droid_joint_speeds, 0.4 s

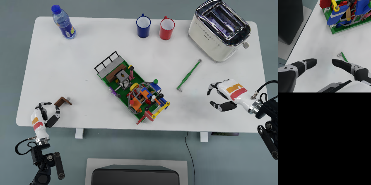R joints 95 -71 -30 88 -61 3 26, 412 -273 225, -3 55 -84, 90 38 22, 25, tips -8 108 204, -9 157 208, -16 119 145, -37 123 145, -55 128 144. L joints 14 16 -80 -79 89 34 -8, 391 389 61, 79 -49 -37, 59 78 21, 28, tips -16 120 185, -11 175 185, 1 134 131, 21 141 129, 39 150 128. Camera 182 -12 1023, 29 1 -96, 4 -100 0

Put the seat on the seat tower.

[0.00, 0.00, 0.00, 0.00, 0.00, 0.00, 0.00, 0.71, 0.000, 0.000, 0.000, 0.000, 0.000, 0.000, 0.000, 0.000, 0.000, 0.000, 0.000, 0.000, 0.000, 0.000, 0.000, 0.01, -0.23, -0.28, 0.07, 0.18, -0.19, -0.07, 0.74, 0.000, 0.000, 0.000, 0.000, 0.000, 0.000, 0.000, 0.000, 0.000, 0.000, 0.000, 0.000, 0.000, 0.000, 0.000]
